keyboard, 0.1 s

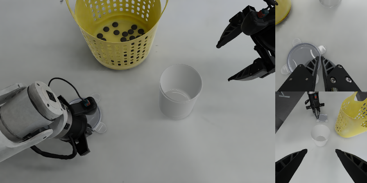R 197 623 362, -57 82 -12, -20 0 98, 82. L -124 791 265, 31 94 17, 47 0 -88, 6. Camera 809, 0 91 42, 100 0 0

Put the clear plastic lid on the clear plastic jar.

L> r6 s2 x6
